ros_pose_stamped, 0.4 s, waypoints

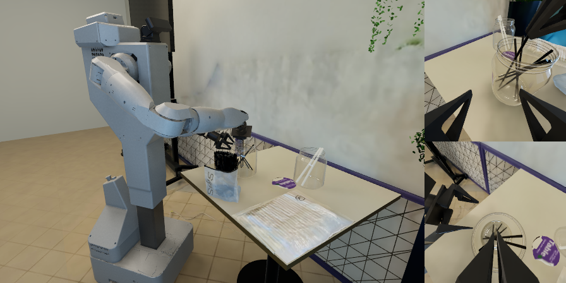R 522 176 211, -6 71 -70, 100 8 0, 5. L 439 242 134, 92 -1 -39, -1 -100 0, 89. Camera 816 -1125 675, -32 88 -34, 94 34 0
right_pose: {position: {x: 0.5217, y: 0.1763, z: 0.2115}, orientation: {x: -0.626, y: -0.678, z: -0.262, w: 0.283}}
right_gripper: {position: 0.0051}
left_pose: {position: {x: 0.4393, y: 0.2419, z: 0.1337}, orientation: {x: 0.834, y: -0.004, z: 0.552, w: 0.003}}
left_gripper: {position: 0.0892}

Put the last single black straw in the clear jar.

right_pose: {position: {x: 0.5256, y: 0.1822, z: 0.2032}, orientation: {x: -0.622, y: -0.678, z: -0.268, w: 0.285}}
right_gripper: {position: 0.0188}
